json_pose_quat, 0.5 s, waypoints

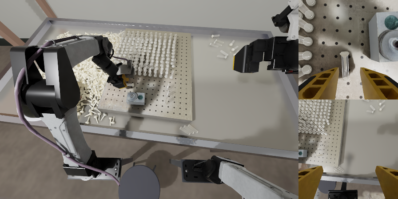R 275 -279 367, 50 -1 -86, -1 -100 0, 94. L 397 139 94, -8 -46 -88, -100 7 5, 35. Camera 54 2 608, 43 2 -90, 2 -100 -1
{"right": {"position": [0.275, -0.279, 0.367], "rotation": [0.001, 0.965, -0.007, 0.261], "gripper": 0.094}, "left": {"position": [0.397, 0.139, 0.094], "rotation": [0.193, 0.665, -0.707, 0.145], "gripper": 0.035}}

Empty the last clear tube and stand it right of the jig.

{"right": {"rotation": [0.001, 0.965, -0.008, 0.262]}, "left": {"position": [0.405, 0.136, 0.099], "rotation": [0.018, 0.692, -0.722, 0.004], "gripper": 0.036}}
